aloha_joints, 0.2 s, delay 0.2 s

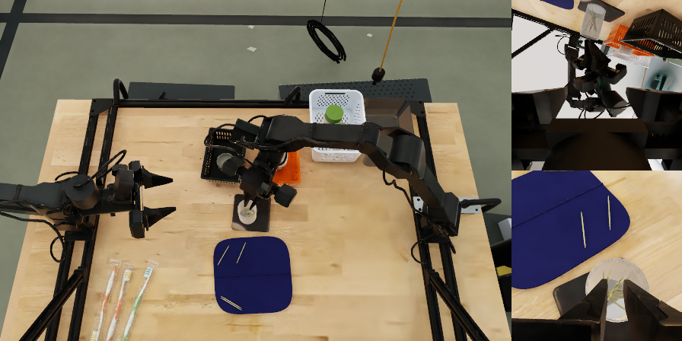R joints -18 129 103 -53 -42 -72, 32 21 87, -58 34 -74, 51 86 -1, 11. L joints -1 18 1 6 -12 -19, 29 207 160, 18 -97 -17, 93 23 -28, 80. Camera -273 -2 1023, 39 1 -92, 1 -100 -1
[-0.019, 0.312, 0.025, 0.107, -0.207, -0.324, 1.00, -0.307, 2.249, 1.791, -0.918, -0.731, -1.259, 0.14]

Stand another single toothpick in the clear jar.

[-0.019, 0.312, 0.025, 0.107, -0.207, -0.324, 1.00, -0.217, 2.231, 1.872, -0.994, -0.576, -1.149, 0.14]
